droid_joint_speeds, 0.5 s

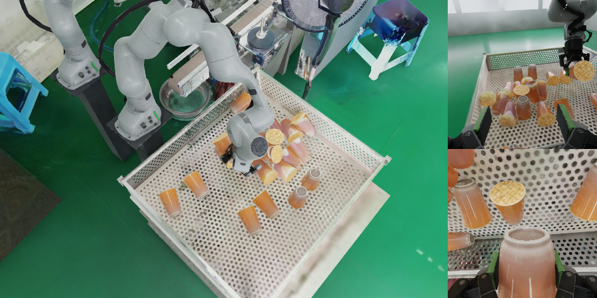R joints -37 40 -47 -119 40 110 -10, 98 -655 24, 11 46 -88, -98 17 -3, 67. L joints -24 33 -15 -109 -96 119 143, 424 -361 202, -24 -95 -18, -97 24 0, 88. Camera -459 -1096 1399, 36 30 -88, 65 -76 0

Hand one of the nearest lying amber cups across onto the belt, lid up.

[0.10, -0.09, 0.05, 0.00, 0.00, -0.19, 0.19, 0.70, 0.00, 0.01, 0.00, 0.01, 0.00, 0.00, 0.00, 0.00]
